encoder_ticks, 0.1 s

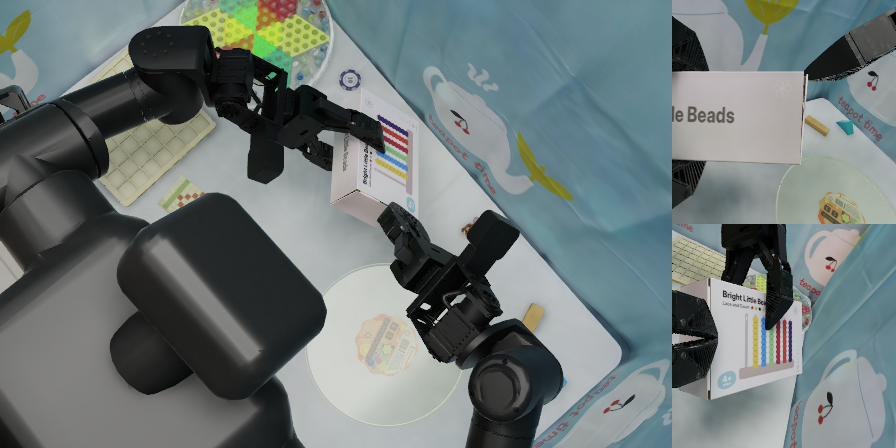R joints -7 -37 24 -123 -97 60 -30, 317 3 281, 23 70 -67, 41 -70 -59, 0. L joints 17 30 -5 -110 -42 -29 -45, 354 91 222, 40 -71 -59, -66 22 -71, 58. Camera 124 -100 1465, 10 12 -99, 77 -64 0
1968,1625,2317,652,942,2730,1707,0,2239,2390,1994,800,1565,1717,1537,58

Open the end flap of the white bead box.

1995,1602,2305,629,933,2732,1712,0,2238,2389,1997,800,1565,1717,1540,17
